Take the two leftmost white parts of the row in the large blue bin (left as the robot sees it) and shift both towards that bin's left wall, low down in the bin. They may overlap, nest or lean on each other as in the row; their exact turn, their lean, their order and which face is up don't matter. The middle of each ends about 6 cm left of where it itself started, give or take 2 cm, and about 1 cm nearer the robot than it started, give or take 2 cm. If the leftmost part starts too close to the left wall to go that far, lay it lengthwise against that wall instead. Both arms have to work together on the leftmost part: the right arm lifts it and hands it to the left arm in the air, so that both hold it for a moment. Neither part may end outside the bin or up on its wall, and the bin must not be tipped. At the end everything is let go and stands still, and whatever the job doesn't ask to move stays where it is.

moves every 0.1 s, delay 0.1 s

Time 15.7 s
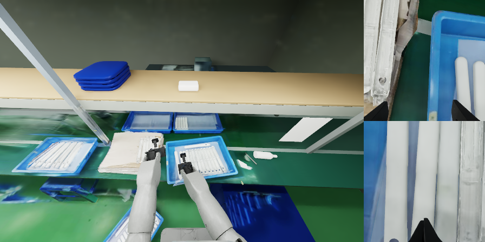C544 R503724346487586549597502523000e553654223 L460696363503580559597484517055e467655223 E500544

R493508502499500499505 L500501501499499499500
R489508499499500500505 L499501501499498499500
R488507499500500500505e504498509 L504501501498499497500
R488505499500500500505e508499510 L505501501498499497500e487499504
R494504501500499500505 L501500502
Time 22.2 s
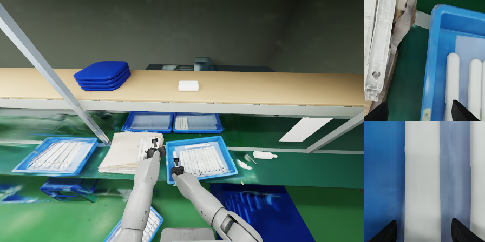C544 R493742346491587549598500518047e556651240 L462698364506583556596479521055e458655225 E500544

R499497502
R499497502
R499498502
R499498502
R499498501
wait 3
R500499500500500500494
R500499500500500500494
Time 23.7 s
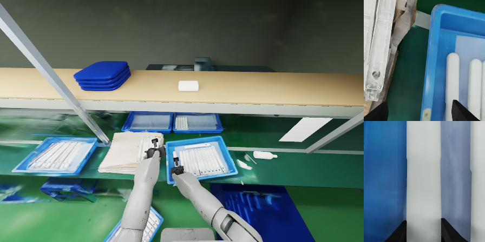C544 R493742347491587549598500518027e556651240 L462698364506583556596479521055e458655225 E500544

R500499500500500500489
R500499500500500500490
R500499500500500500494
R500499500500500500494
R500499500500500500494
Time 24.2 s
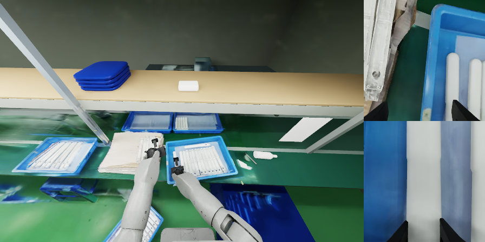C544 R493742347491587549598500518026e556651240 L462698364506583556596479521055e459655226 E500544

R500499500500500500504
R500494501501499500500 L512502509497500501500
R500489501503499499500 L524505517495501503500
R501487502503499499500 L530502520496502502500e506495527
R502488501503499499500 L534500522497502500500e502494528
R502489499503499499500 L523503522496501503500
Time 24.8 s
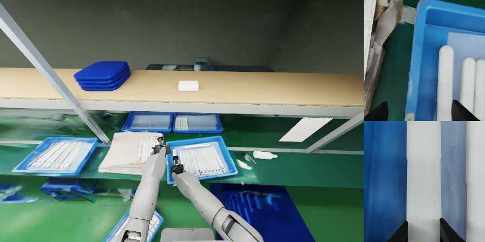C544 R492737349490584553598499519026e558651239 L474700370506586551596482519055e462653234 E500544

R502490499 L513505519496500504500
R500487500503499499500e511501499 L524502520497501502500
R499485501505499499500e512500499 L529504518496502502500e503491528
R500488501504499500500 L521504514497501502500e495491524
R501487504507500500500 L508505513
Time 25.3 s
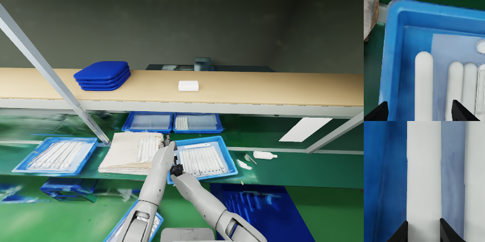C544 R491731349490581558598497521026e562652237 L485704378502589545598488519055e465650246 E500544

R501485504509500499500 L492509512
R500485503510500498500 L497515506
R498494498505500499500 L502509502e488496507
R498495498504500500500 L502505502e486496507
R499493501504500500500 L497503504
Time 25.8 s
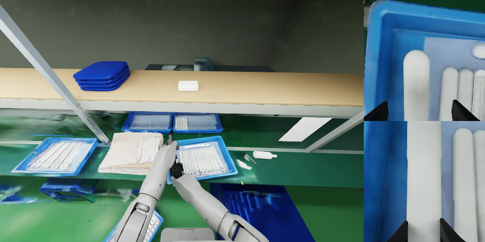C544 R491726350491574567598493521026e564653236 L486709379502590544598489519055e462649250 E500544

R500491502505500499500 L491502507
R500492501505499499500 L497504504
R499492500505499499500e507499501 L500506503e490496507
R499493500505500500500 L501506503e488495507
R501495501503500500500 L497503503
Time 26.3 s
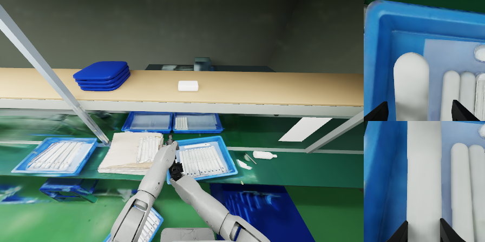C544 R490723350492568573597490520026e565653235 L486712381501590544598489519055e459648253 E500544

R500496501 L493499504
R500497501 L498498501
hold
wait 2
L500499500500500500494
L500499500500500500494
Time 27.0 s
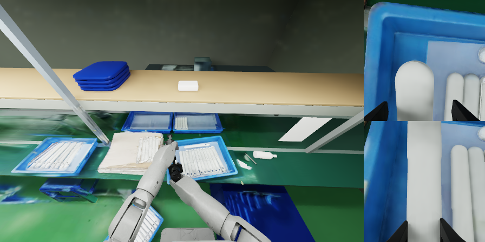C544 R490722350491567574597490521026e566653235 L483712382500589545598490520051e457647254 E500544

L500499500500500500488
L500499500500500500488
L500499500500500500488
L500499500500500500488
L500499500500500500488
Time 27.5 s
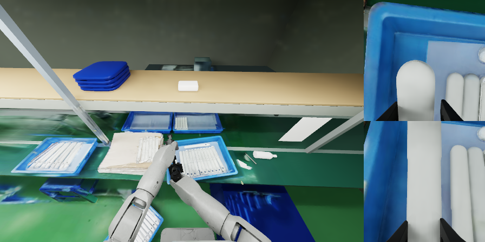C544 R490722351491567574597490520026e566653235 L483712382499589545598491520031e457647254 E500544

L501499500500501499488
L501499500500501499488
L501499500500500500489
L502499500500500500490
L501499500499500500494
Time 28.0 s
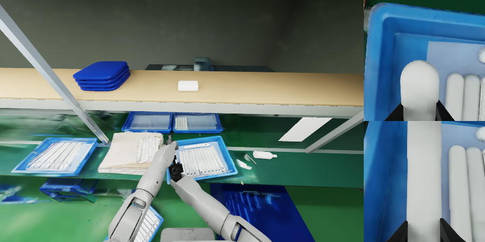C544 R490722351492567574597490520026e566653235 L483712382500589545598490520025e456647254 E500544

L500499500499500500494
L501498501500500500494
L501499500500500500504
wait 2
R500499500500500500526
R500499499500500500526
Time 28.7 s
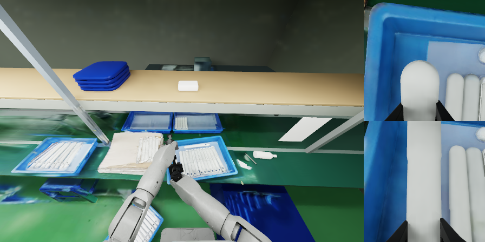C544 R490722351491567574597490521034e566653235 L483712382500589545597490520025e457647254 E500544

R501500500500500500518
R501500500 L498499500
L498499500
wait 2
R502489489 L498506499497501503500
R503479478 L498514498493501505500
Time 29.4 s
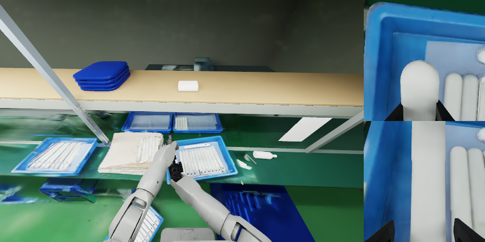C544 R490718350491566574597490520051e568654233 L483714381499591542598492520026e458646256 E500544

R502481478 L497512500494500505500
R515494485497500500500 L500512501493501506500
R528496494494501500500e515501486 L500517500491502508500e508488523
R537495505493501502500e518500492 L499520499490501508500e510485527
R539498511493501502500 L498516501491500507500
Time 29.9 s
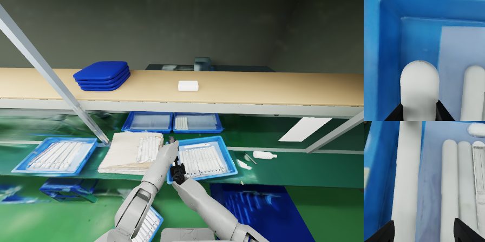C544 R498714346491571570598493521051e574654229 L482723380490595529598505518026e461643263 E500544

R531501509494500501500 L497512502493500506500
R531500510494500501500 L500512502492501506500
R531498511494500502500 L501514500492501507500
R530497512494501502500 L501512501493501507500
R528498511495501501500 L501510501494501505500
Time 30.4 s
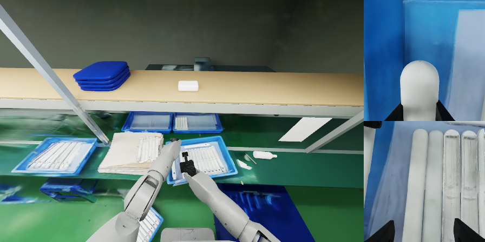C544 R514715350489578561598498521051e581654230 L481731380479596516597519516026e468636274 E500544

R521498507496500501500 L500509502495501504500
R516498506497500501500 L499507502496501504500
R509499503 L499502502498500503500
R506499501 L501503502
R507499501e512496505 L500506501
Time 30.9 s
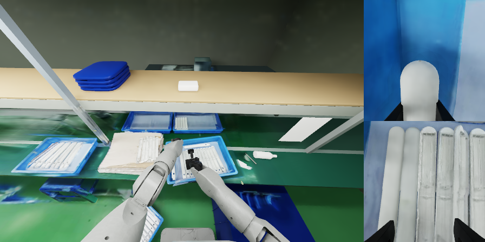C544 R520715353488581558598500520051e586653232 L481735380475596510596524513026e475629282 E500544

R508499501e514496506 L497507499
R510499503 L498504500
R506498502 L499503501
R503498500 L499504501
R503498500 L499505500
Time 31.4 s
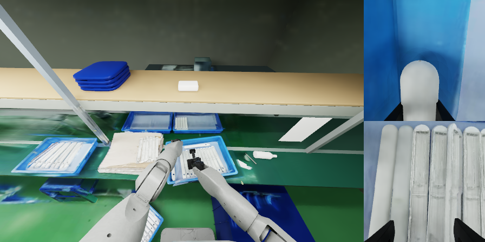C544 R523715353488581558598500521051e590652234 L480739379475596510596524514026e477626285 E500544

R503499500e509496505 L499503500
R502500499e508496505
R503498501 L501498502
R502498501 L501498502
R500498501
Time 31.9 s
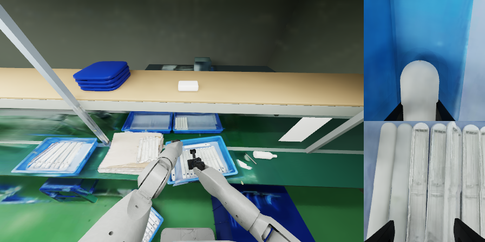C544 R524715353488581557598500521051e592652234 L479740379474596510596524514026e479624286 E500544

R500498501
hold
hold
R500499501500500500494 L500499500500500500515
R500499500500500500494 L500499500500500500514
R500499500500500500488 L500499500500500500511
